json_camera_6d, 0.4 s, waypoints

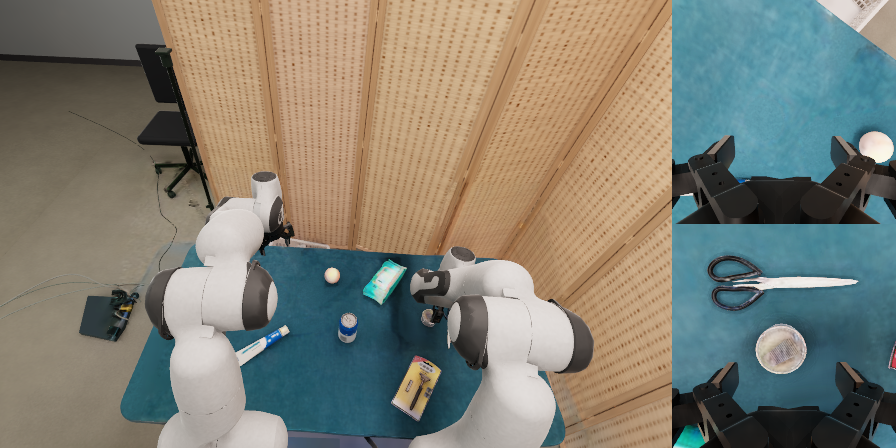R 355 311 1189, -4 69 72, -27 69 -67, 85. L -219 88 1183, -4 69 72, 86 -35 37, 84. Camera 1154, 4 -69 -73
{"right": {"position": [0.355, 0.311, 1.189], "rotation": [0.962, 0.222, -0.159, -0.270, 0.689, -0.672], "gripper": 0.085}, "left": {"position": [-0.219, 0.088, 1.183], "rotation": [-0.509, -0.634, 0.582, 0.860, -0.346, 0.375], "gripper": 0.084}}

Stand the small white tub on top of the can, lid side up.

{"right": {"position": [0.357, 0.353, 1.240], "rotation": [0.959, 0.226, -0.170, -0.281, 0.691, -0.666], "gripper": 0.085}, "left": {"position": [-0.219, 0.088, 1.183], "rotation": [-0.510, -0.634, 0.582, 0.860, -0.346, 0.376], "gripper": 0.085}}
